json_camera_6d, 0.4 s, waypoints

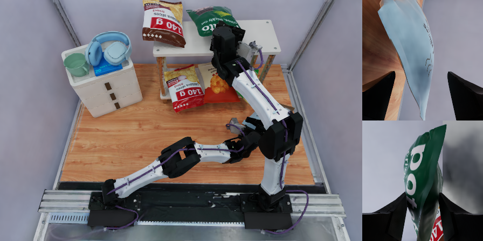R 147 -343 821, 29 -76 59, -9 59 80, 46. L 378 30 994, 51 -62 60, 9 -66 -75, 83. Camera 953, -2 -51 -86
{"right": {"position": [0.147, -0.343, 0.821], "rotation": [0.952, 0.288, -0.100, -0.093, 0.587, 0.804], "gripper": 0.046}, "left": {"position": [0.378, 0.030, 0.994], "rotation": [-0.857, -0.432, 0.281, 0.087, -0.658, -0.748], "gripper": 0.083}}

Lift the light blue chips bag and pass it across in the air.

{"right": {"position": [0.157, -0.332, 0.820], "rotation": [0.931, 0.343, -0.124, -0.102, 0.572, 0.814], "gripper": 0.039}, "left": {"position": [0.388, 0.022, 1.012], "rotation": [-0.850, -0.454, 0.267, 0.121, -0.662, -0.740], "gripper": 0.083}}
